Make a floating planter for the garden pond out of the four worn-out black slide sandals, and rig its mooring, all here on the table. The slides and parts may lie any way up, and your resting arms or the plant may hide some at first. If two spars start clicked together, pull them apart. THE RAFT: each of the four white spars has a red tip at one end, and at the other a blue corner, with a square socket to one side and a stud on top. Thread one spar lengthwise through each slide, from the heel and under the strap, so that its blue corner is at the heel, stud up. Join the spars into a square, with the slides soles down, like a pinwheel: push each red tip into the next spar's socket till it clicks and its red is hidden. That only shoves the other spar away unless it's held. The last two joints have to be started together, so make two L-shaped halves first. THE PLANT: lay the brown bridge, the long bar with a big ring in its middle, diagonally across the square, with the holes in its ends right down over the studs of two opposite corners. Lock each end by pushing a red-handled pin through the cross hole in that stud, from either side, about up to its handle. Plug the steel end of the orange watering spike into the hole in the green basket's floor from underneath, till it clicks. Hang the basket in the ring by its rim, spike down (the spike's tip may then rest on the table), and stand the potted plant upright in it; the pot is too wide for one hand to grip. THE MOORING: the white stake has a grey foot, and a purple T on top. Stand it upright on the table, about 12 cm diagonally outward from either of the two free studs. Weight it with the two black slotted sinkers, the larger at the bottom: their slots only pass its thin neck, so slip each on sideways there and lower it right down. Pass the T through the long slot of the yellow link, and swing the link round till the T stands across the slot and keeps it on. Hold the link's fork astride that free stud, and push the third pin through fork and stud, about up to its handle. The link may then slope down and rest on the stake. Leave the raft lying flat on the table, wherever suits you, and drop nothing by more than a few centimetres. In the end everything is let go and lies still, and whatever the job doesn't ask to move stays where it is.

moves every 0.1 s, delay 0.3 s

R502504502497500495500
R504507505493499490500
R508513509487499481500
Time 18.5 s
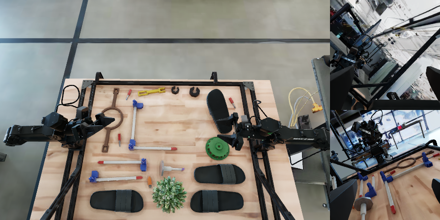C565 R559714328401501512511538592080 L451687323594465498472430434080

R511517511483499475500
R513520512481501471500
R513520512481503470500
R513520512482505470500
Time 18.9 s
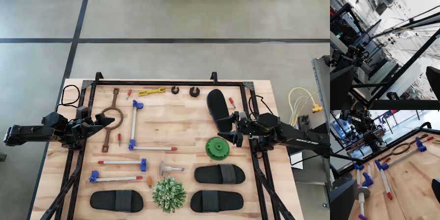C565 R562720332404526510522549585080 L451687323594465498472430434080

R513520513482506469500
R514519513484507469500
R514519513485509469500
R514520513487510468500
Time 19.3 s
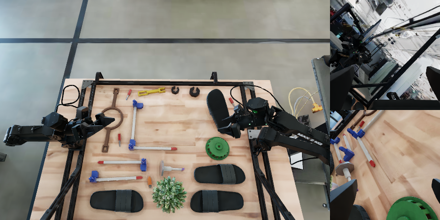C565 R568728336424565503549554568080 L451687323594465498472430434080

R514519514488511468500
R515519514490512468500
R514518514492513468500
R512516512494512471500
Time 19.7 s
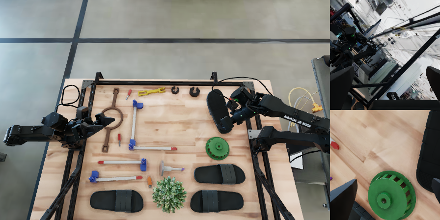C565 R574736341461592494578537551080 L451687323594465498472430434080

R511514511496510475500
R507509508498507483500
R505506506499504488500
R502503503500502495500
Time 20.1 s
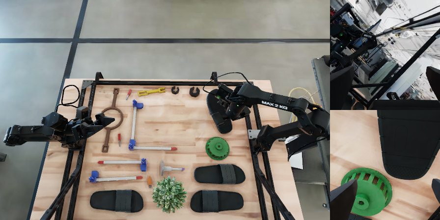C565 R579742346499599488594506535080 L451687323594465498472430434080

hold
hold
hold
hold
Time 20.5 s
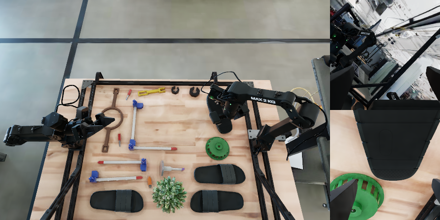C565 R580744347508599487595496531080 L451687323594465498472430434080

R502507501
R503515501500499499500
R503525500
R504530499
R503527498
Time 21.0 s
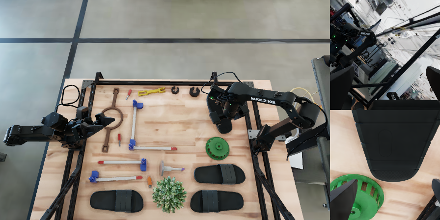C565 R581746347508599487595496531080 L451687323594465498472430434080

R501521498
R500515499
R501512499
R501507499500499500460
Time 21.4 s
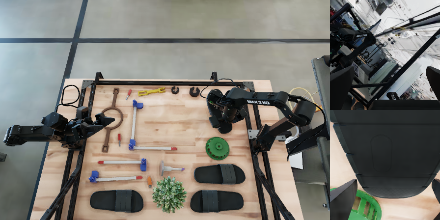C565 R582757346509599487595496532080 L451687323594465498472430434080

R500503500500499500460
R500500500500499500460
R500500499500500500460
R500500499500500500460
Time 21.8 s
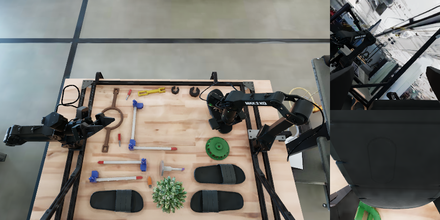C565 R583760346509599488594496533069 L451687323594465498472430434080

R500491500
R500483500
R499480501
R500483500
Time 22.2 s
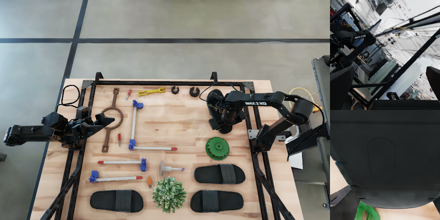C565 R582759346508599488594496533069 L451687323594465498472430434080

R499491500
R500497500
hold
hold
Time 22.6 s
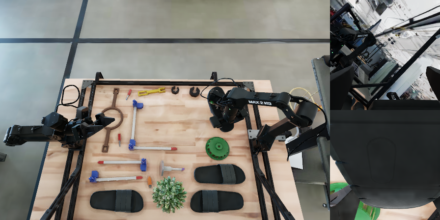C565 R583752346509599487594495533069 L451687323594465498472430434080

hold
R492499502500497505490 L505495500506499500500
R486499503500493509490 L511489500513499501500
R474497505502487516490 L519479499524498501500
R466496506503483522490 L525473498532497501500
R461496507505480525490 L532474501536497500500
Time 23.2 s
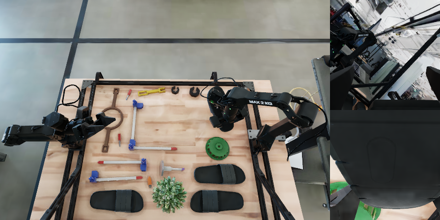C565 R580752347504599488593501537069 L453685323594465496473435429080

R460496507507479526490 L536477505537497500500
R459495507509480526490 L541483511538498499500
R459494507510480526490 L545488514538498498500
R459494508513481526490 L547497521538499496500
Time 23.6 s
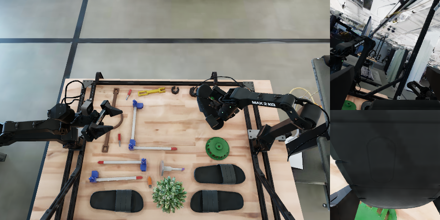C565 R564751350470595492573528563069 L467674324594471483477481405080

R459494508515482526490 L548505524537500496500
R459494507516484525490 L546514532537500494500
R460494507517485525490 L544523536536501494500
R466495506516488521490 L540533540534501494500
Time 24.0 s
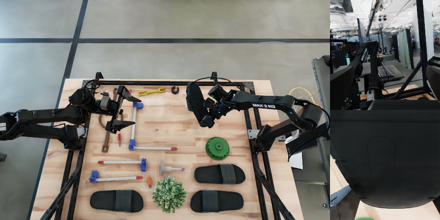C565 R549750353443582495545536581069 L484674331594478472478526406080

R472496505515491518490 L536536541533502493500
R480497503511494512490 L527543540531502492500
R486497502507496508490 L519548540529503492500
R493498501503498504490 L513553537526503492500
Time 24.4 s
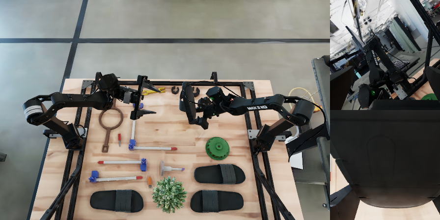C565 R535748356422562499521527594069 L501686347591485462481568429080

L510554536524503492500
L507547532521503493500
L505541527518503494500
L503528520512502495500
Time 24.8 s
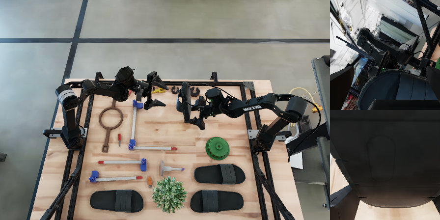C565 R531747357417556500515522596069 L507709364587491452489592463080

L503520513508501497500
L502509506504501499500
L501503501
hold
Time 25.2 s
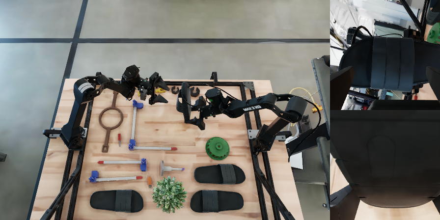C565 R531748357417556500515522596069 L509719371586493449494597477080

hold
hold
hold
hold
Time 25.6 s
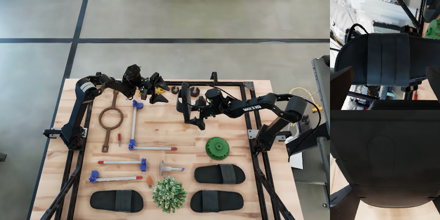C565 R531748357417556500515522596069 L509720371585494448494598479080

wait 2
L507501497
L513501495500499499500
L518500493
L519500493
L517499492
L515499493
L513499494
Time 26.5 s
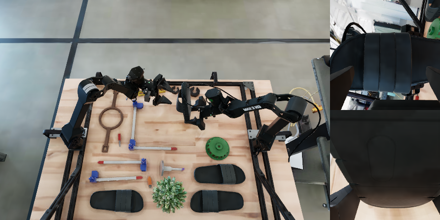C565 R531748357417556500515522596069 L516720368586493449495598479080

L511499494
L506499497499500500460
L502499499499500500460
L500499501500499500460
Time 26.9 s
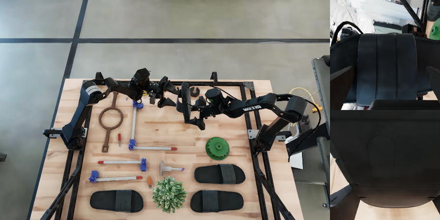C565 R531748357417556500515522596069 L520720365586494449495598479080

L500501501500500500460
L500501501500500500460
L500501501500500500460
hold
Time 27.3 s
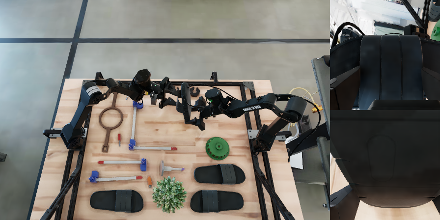C565 R531748356418557500515523596069 L521719365586493449495598479062

hold
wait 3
R500500501500500501514
R500500501500500500511
R500500500500500500510
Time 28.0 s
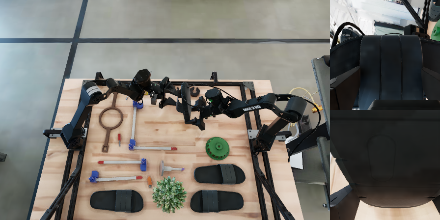C565 R532748356418557500515523596069 L521719365586493449495598479062

hold
R502502499 L500497499
R502503499
R502503499
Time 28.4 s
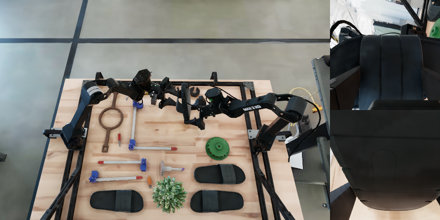C565 R531747357417555500515522596079 L521721365586493449494597478062

R510497498
R518492498
R524490498
R526488498
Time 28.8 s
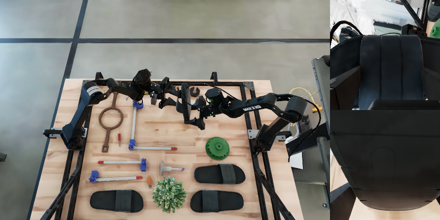C565 R532746357417555500515522596079 L521720365586493449494597478062

R517494487500499499460 L498502498497499505490
R506500477502498498460 L497504496494499511490
R496507459503498498471 L494505493489499520490
R492510449504498498490 L491506491485497526490
